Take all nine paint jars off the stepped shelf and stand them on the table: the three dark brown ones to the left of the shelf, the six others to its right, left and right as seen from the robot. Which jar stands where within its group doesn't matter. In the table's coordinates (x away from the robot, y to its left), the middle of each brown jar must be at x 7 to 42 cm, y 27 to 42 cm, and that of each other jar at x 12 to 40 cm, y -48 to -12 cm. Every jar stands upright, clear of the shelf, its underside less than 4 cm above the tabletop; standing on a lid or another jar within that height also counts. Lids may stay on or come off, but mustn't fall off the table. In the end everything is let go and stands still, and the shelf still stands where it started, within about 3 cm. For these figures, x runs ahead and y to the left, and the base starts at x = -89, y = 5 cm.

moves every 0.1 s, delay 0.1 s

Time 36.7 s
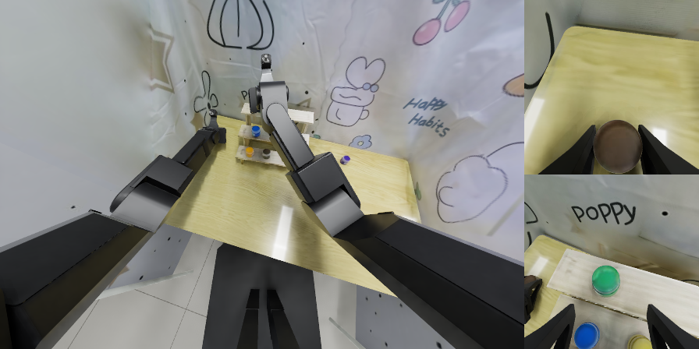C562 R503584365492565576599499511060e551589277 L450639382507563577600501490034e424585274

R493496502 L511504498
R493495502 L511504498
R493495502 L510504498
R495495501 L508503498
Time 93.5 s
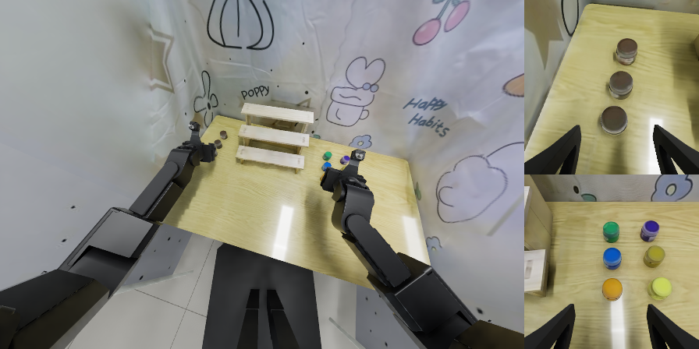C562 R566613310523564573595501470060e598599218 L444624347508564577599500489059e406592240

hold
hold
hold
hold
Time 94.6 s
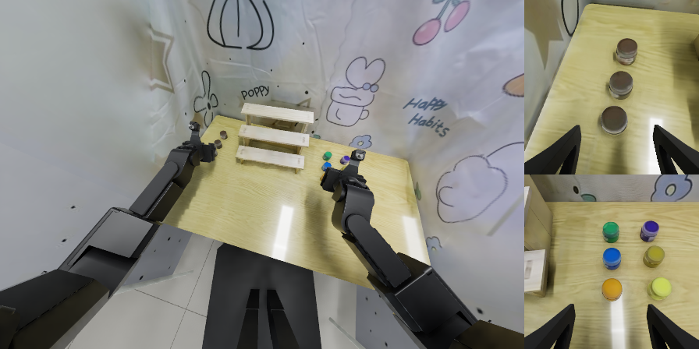C562 R566613310523564573595500470060e598599218 L444624347508564577599500489059e406592240

done
